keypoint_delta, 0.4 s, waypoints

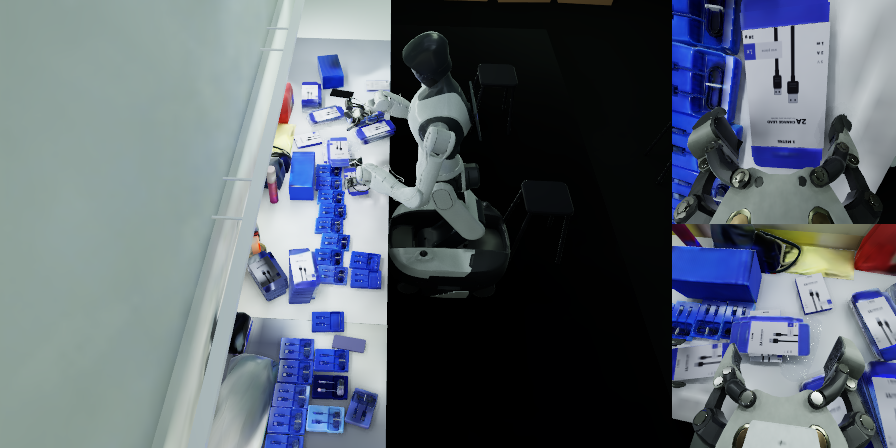R 40 2004 2509, -82 57 -7, -9 0 100, 120. L 100 2179 2198, -19 83 52, 98 11 19, 120. Camera 2208, 0 75 66, 100 1 0

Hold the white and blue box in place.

L501509500501500500501501500
